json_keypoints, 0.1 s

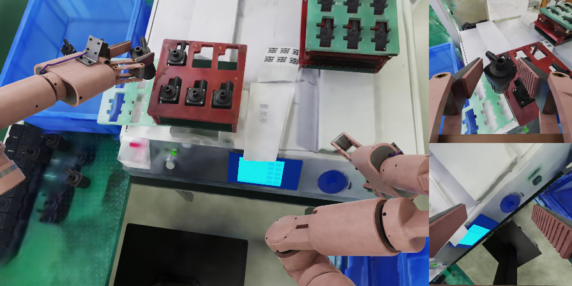R 390 -454 255, 29 -1 -96, -67 -72 -19, 81. L 533 -6 386, 75 -32 -57, -39 -92 0, 49. Camera 202 -239 875, 31 11 -94, 14 -99 -7
{"right": {"points": [354.9, -452.3, 370.0, 423.8, -417.5, 265.0, 355.8, -490.1, 245.3]}, "left": {"points": [442.8, 32.7, 454.7, 519.8, -37.2, 385.7, 546.7, 26.1, 385.9]}}

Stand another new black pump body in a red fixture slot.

{"right": {"points": [354.9, -452.2, 370.0, 423.7, -417.3, 265.0, 355.7, -489.9, 245.3]}, "left": {"points": [473.8, -8.9, 468.1, 552.1, -70.9, 400.3, 565.5, -48.4, 400.2]}}
